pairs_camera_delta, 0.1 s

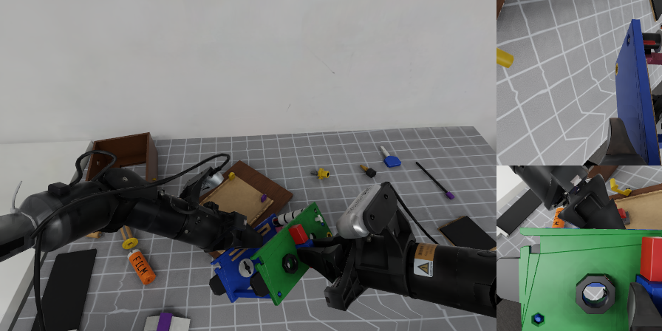R 86 119 383, -71 9 70, 64 -34 69, 14. L 1 127 460, 79 40 47, 60 -33 -73, 29. Camera 597, -3 -66 -75

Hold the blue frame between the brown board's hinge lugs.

R: position x=+0 y=+0 z=+0 grip=-14 | L: position x=+0 y=-3 z=+2 rotation rx=+1.0 ry=-0.4 rz=-0.4 grip=-1
